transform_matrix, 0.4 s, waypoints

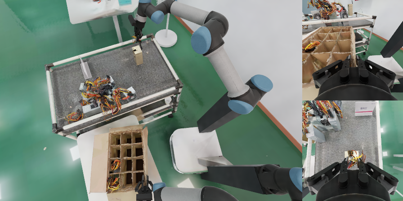R 701 -810 331, 29 9 -95, 28 -96 -1, 27. L 716 195 64, -5 -84 -54, -100 5 0, 17. Camera 669 127 1159, -4 -42 -91, -100 9 0
right matrix: 0.916 0.281 0.286 0.701 0.265 -0.960 0.093 -0.810 0.300 -0.010 -0.954 0.331; gripper: 0.027
left matrix: -0.026 -0.999 -0.047 0.716 -0.538 0.054 -0.841 0.195 0.843 0.003 -0.539 0.064; gripper: 0.017

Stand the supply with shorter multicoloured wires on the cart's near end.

right matrix: 0.918 0.271 0.291 0.704 0.257 -0.963 0.085 -0.828 0.303 -0.003 -0.953 0.270; gripper: 0.000
left matrix: -0.030 -0.998 -0.054 0.715 -0.544 0.062 -0.837 0.194 0.838 0.004 -0.545 0.064; gripper: 0.000
